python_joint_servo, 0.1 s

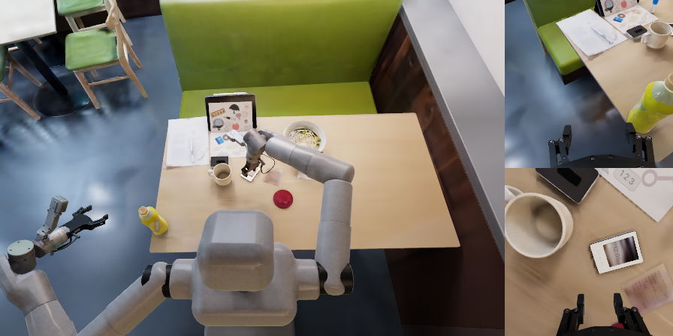R joints 94 11 -107 -68 136 65 -31, 479 -14 114, 4 11 -99, 63 -77 -5, 38. L joints 76 48 -84 -96 -47 20 -72, 252 546 240, 71 -37 -59, -46 -89 1, 70. Camera -88 -23 1238, 46 0 -89, -1 -100 0
right.servo_j([1.645, 0.198, -1.869, -1.182, 2.380, 1.139, -0.550])
right.gripper.move(0.038)
left.servo_j([1.324, 0.832, -1.460, -1.669, -0.813, 0.354, -1.249])
left.gripper.move(0.070)

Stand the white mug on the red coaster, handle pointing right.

right.gripper.move(0.037)
